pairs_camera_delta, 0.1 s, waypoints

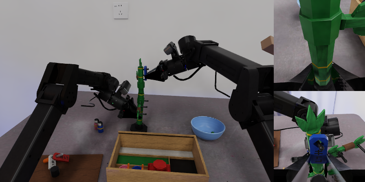R 42 -59 720, -89 27 36, 24 -38 89, 24. L 9 104 804, 84 54 12, -16 44 -88, 24. Camera 478, 0 -93 -38

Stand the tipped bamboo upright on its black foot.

R: position x=+10 y=+2 z=+2 rotation rx=+0.2 ry=-1.8 rz=+0.6 grip=-10 | L: position x=+11 y=+3 z=-9 rotation rx=-4.3 ry=-0.2 rz=-2.6 grip=-11
